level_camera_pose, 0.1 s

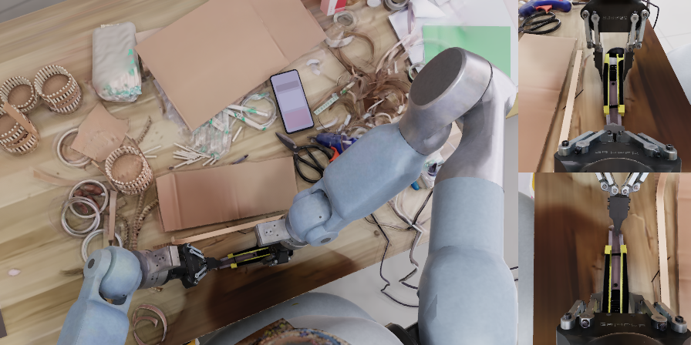R 3 1309 194, -33 94 -8, -26 -1 97, 36. L -88 1306 171, 61 78 15, 24 1 -97, 0. Camera 1322, 0 96 28, 100 0 0
R501827299467594492474499597036 L478826293561578515524501403000

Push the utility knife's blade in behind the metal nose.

R501827299467594492474499597000 L481828293560579515524500403000
